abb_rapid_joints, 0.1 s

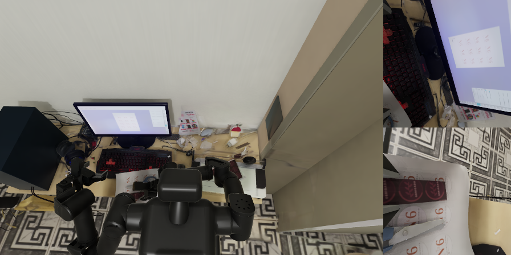R joints -54 -1 93 -103 -57 56 -6, 176 254 33, -9 62 -78, 99 15 1, 36. L joints 28 22 67 -155 -1 74 -86, 255 435 279, 76 -29 -58, -37 -93 -2, 107. Camera -103 -48 1281, 52 2 -85, 4 -100 0
T_ROB_R: MoveAbsJ [-54.1,-0.7,93.0,-103.4,-57.0,56.3,-6.0], vmax, fine, tool0;
T_ROB_R: g_MoveTo 35.9;
T_ROB_L: MoveAbsJ [27.7,22.3,66.7,-155.0,-0.8,74.4,-85.5], vmax, fine, tool0;
T_ROB_L: g_MoveTo 106.6;

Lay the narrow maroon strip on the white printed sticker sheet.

T_ROB_R: MoveAbsJ [-53.2,-0.5,93.2,-102.8,-56.4,55.9,-5.6], vmax, fine, tool0;
T_ROB_R: g_MoveTo 25.1;
